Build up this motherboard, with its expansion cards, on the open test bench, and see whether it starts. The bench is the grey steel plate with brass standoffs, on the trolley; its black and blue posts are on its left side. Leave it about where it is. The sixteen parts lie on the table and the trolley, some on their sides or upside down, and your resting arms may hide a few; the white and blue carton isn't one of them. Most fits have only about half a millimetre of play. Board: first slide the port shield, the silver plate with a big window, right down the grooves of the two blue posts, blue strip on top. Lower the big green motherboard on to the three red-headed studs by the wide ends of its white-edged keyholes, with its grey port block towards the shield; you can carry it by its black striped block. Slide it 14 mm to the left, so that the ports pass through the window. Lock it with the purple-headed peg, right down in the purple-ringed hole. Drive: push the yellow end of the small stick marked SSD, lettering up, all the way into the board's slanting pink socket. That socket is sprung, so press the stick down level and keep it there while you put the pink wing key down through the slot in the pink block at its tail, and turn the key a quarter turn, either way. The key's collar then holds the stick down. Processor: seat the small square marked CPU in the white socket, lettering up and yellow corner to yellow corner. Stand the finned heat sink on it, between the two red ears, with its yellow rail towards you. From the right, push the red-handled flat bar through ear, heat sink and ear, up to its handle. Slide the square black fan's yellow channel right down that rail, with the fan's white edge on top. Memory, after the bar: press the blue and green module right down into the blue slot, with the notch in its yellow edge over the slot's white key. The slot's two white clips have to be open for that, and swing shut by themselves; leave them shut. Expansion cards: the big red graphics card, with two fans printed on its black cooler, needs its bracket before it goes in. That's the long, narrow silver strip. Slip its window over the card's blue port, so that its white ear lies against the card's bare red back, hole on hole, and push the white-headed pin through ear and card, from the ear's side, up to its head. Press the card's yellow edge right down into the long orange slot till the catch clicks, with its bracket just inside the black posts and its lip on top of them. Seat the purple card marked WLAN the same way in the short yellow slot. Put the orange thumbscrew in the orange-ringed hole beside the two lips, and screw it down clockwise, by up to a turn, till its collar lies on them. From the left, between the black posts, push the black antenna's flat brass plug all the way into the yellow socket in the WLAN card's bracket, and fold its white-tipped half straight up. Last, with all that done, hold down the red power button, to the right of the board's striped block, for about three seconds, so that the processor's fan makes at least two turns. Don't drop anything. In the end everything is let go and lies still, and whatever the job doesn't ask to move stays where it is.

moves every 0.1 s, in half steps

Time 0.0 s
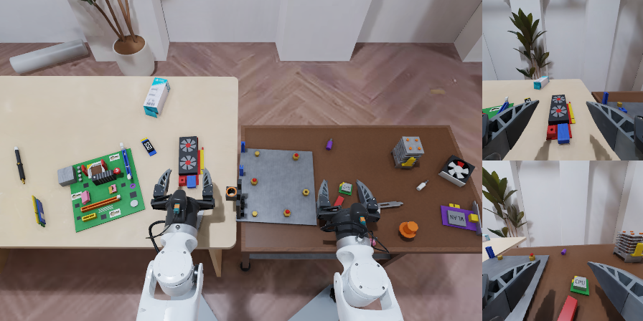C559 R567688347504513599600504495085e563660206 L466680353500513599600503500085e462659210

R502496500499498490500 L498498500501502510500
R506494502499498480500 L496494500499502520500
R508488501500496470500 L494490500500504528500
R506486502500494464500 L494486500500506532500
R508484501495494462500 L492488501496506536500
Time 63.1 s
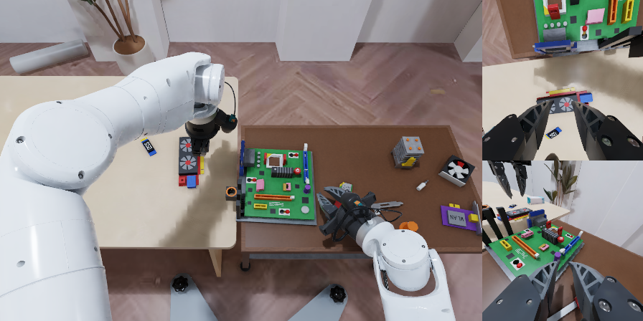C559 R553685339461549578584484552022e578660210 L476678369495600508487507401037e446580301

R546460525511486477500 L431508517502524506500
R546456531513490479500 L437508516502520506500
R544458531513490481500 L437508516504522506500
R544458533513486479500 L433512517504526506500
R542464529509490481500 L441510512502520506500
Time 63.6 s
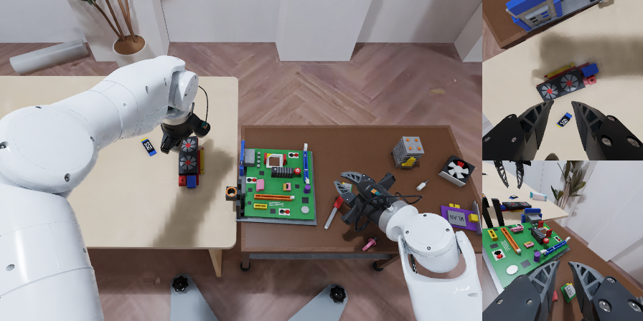C559 R564677345461549578573465559022e590658216 L459681374493599512462509408037e440581299

R536468524509492485500 L443512514501522508500
R531468520509492485500 L433516517501528508500
R525476514505496488500 L445514512502518506500e482516495
R511484509504498494500 L449516509503520508500e482518495
R502492504 L449520513501530508500
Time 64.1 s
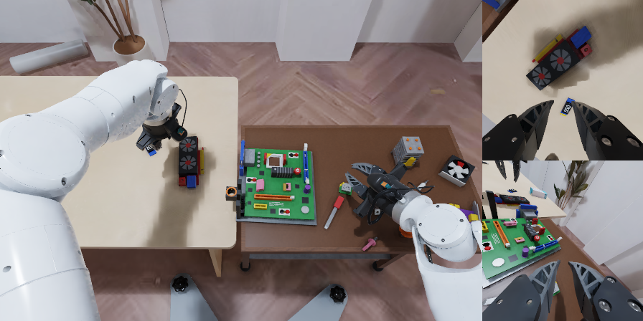C559 R569672347461550578567457561022e596656219 L446684377490598516441507420037e437584298

R502492504 L460516509500518506500
R502494504 L462518509500516506500
R502494504 L465522510501526508500
R502496502 L466520506501518508500
L476518504500518506500
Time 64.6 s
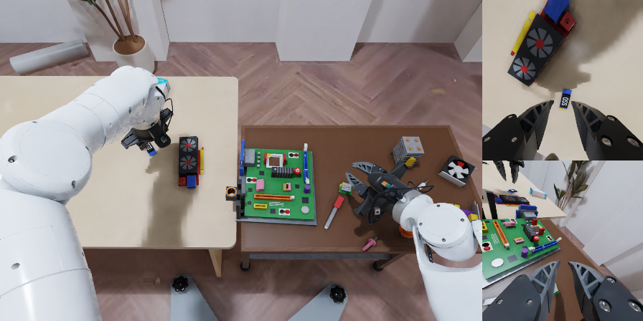C559 R569672348461549578567456561022e596656220 L438688379488597519428504431037e437587298

L480520507501520508500
L480520503501518508500
L490514503500512504500
L492512501
L494514502500504502500
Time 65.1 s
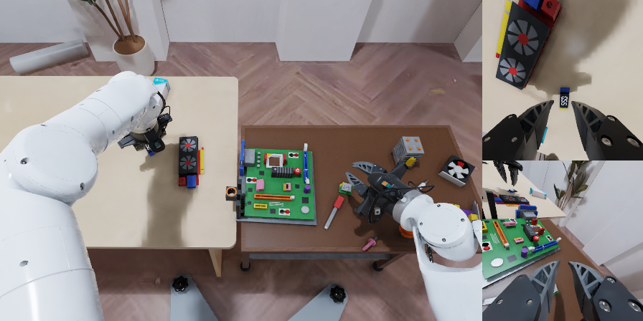C559 R569672348461549578566456560022e596656220 L435692381487597521419502441037e438589299

L494516502
L494516502498504502500
L492516503498506504500
L494512502
L496506498
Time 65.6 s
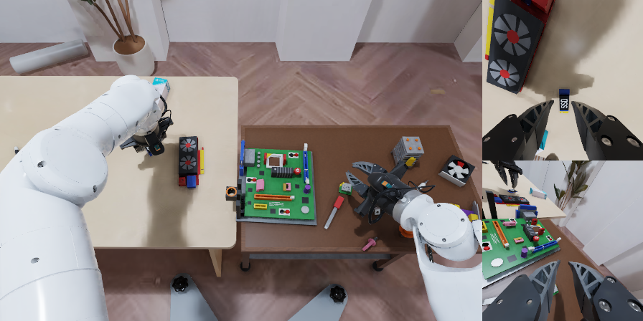C559 R569672348461549578566456560022e596656220 L434695382486597521417500445037e440592300

hold
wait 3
L496514502
L496524504
L496524504
L496520504
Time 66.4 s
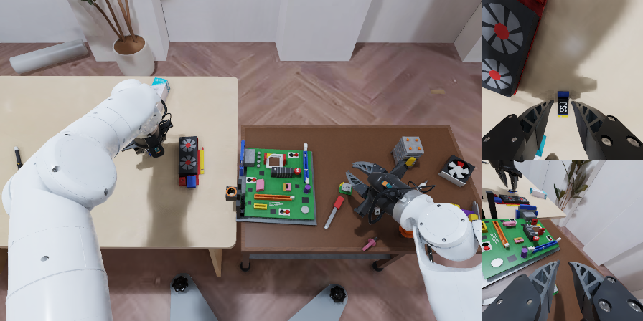C559 R569672348461549578566456560022e596656220 L433698382485597521417499445037e441596300

L498516504
L500516504
L500510504
L500512502
L500514502
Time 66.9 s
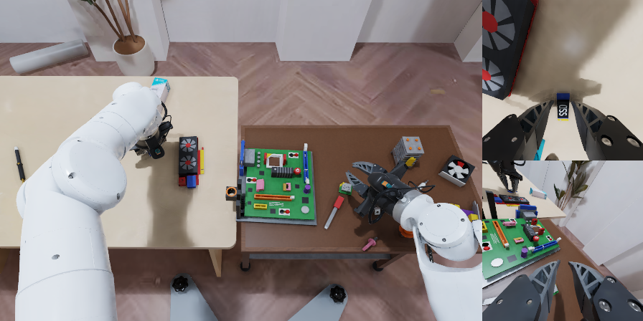C559 R569672348461549578566456560022e596656220 L433702383485597521417499445037e443600300

L500512502
L500504502502500500462
L502500502502500500462
L502500500500500500477
L500500500500500500479
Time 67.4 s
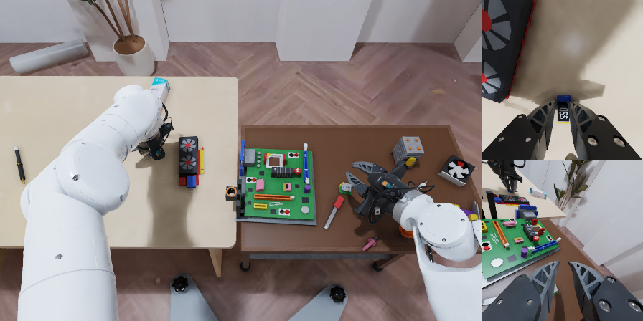C559 R569672348461549578566456560022e596656220 L433703383485596522417500445021e443600300

L500498500500500500479
L500500500500500500479
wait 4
L500480500
L500458500
L516440499
L534436492
L534454492
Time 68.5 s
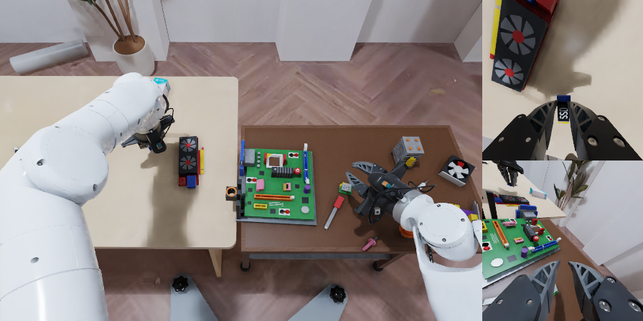C559 R569672348461549578566456560022e596656220 L436692382485596522417499444021e440590300

L541464489500498496490
L555468482500496496490
L563464484502498494490
L565468482501492490490
L567470480501484486490
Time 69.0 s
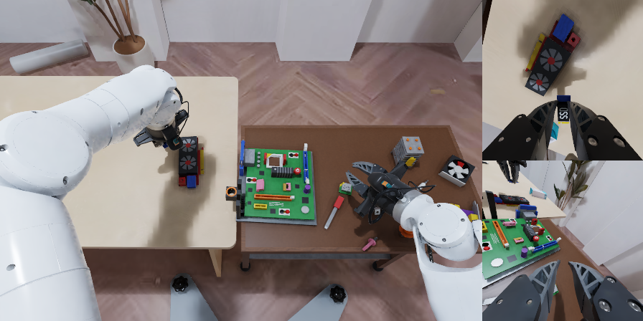C559 R569672348461549578566456560022e596656220 L449684378488597521421504439021e438582298

L567474482501482484490e481488491
L565476482501482486490e485492493
L571480479501484488490
L574482475501484488490
L575480477499484488490
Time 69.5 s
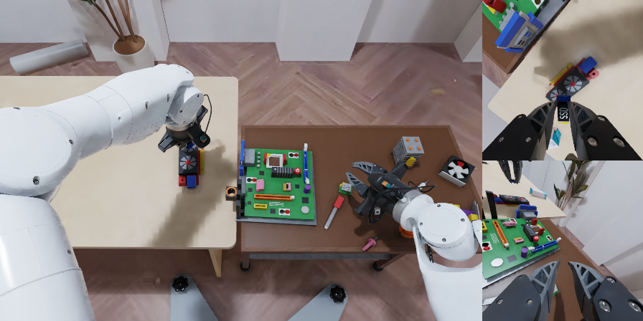C559 R569672348461549578566456560022e596656220 L466679373496598521434513426021e437579297

L573484477497484490490
L573484479499484492490
L574488475499486492490
L574490475497486492490e510508505
L573492475497484492490e513512507
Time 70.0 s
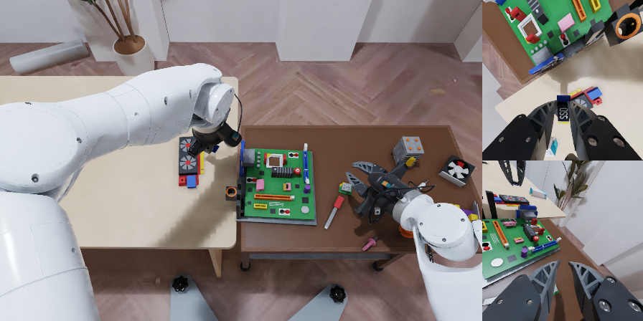C559 R569672348461549578566456560022e596656220 L483675367499598520448516416021e440578298

L576498475497484490490
L576502473495484490490
L574502473495484490490
L572504473493484492490
L572506473493484492490
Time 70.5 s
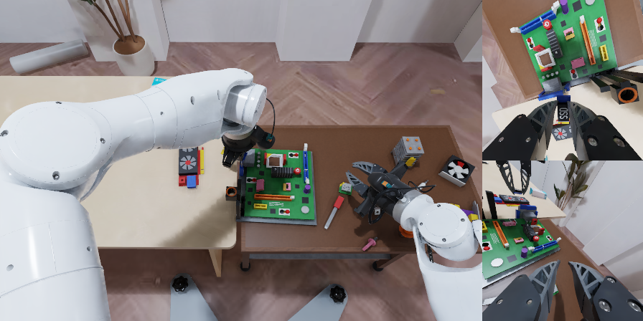C559 R569672348461549578566456560022e596656220 L501675361504599516463516408021e446581301

L567506478493484492490
L563510478493484490490
L563510478491482491490e523532509
L565514476487482489490
L567516476485480487490
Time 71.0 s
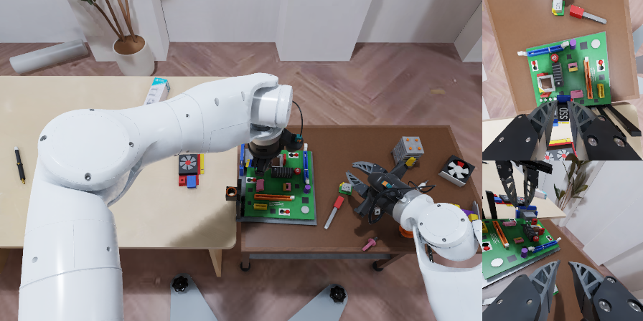C559 R569672348461549578566456560022e596656220 L517678355510599509480511403021e453587303

L561520476481478487490
L557520478479478485490
L535512488487486491490
L527514490496496496490
L529516486
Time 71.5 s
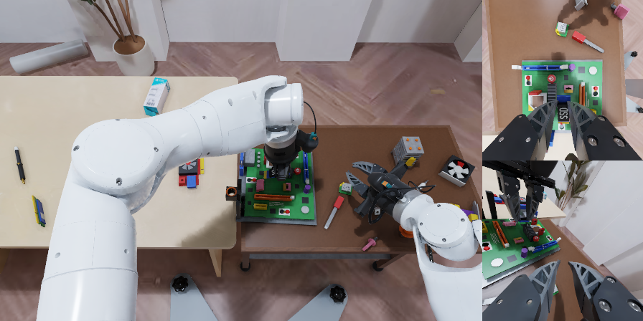C559 R569672348461549578566456560022e596656220 L528682351517599500492501400021e459593304

L529518484
L523512488
L510512493
L498514494
L492514497
